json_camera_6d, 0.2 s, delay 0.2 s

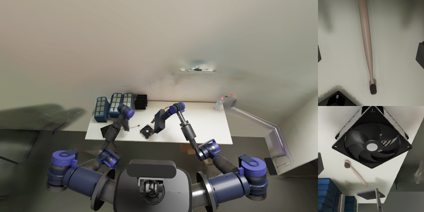R -55 171 1369, -48 48 74, -4 83 -56, 90. L -254 158 1419, -1 48 88, -12 -87 47, 89. Camera 1322, -1 -56 -83
{"right": {"position": [-0.055, 0.171, 1.369], "rotation": [0.877, 0.299, 0.377, -0.041, 0.827, -0.560], "gripper": 0.090}, "left": {"position": [-0.254, 0.158, 1.419], "rotation": [-0.992, 0.104, -0.067, -0.124, -0.871, 0.475], "gripper": 0.089}}

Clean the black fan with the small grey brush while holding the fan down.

{"right": {"position": [-0.055, 0.171, 1.369], "rotation": [0.877, 0.299, 0.376, -0.041, 0.827, -0.561], "gripper": 0.090}, "left": {"position": [-0.244, 0.157, 1.422], "rotation": [-0.977, 0.186, -0.107, -0.215, -0.861, 0.462], "gripper": 0.089}}
